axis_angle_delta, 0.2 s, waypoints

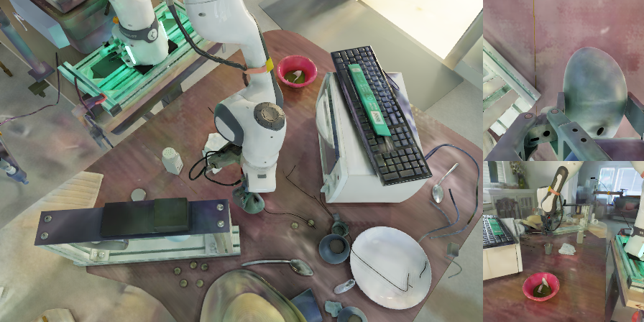R 602 -177 64, 1 -20 -98, 3 98 -20, 61. Camera 812 -442 965, -30 34 -89, 76 65 -1

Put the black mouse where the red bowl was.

position: -1.6 0.9 2.1; rotation: -0.26 0.92 -0.30 1.4; gripper: 2.2
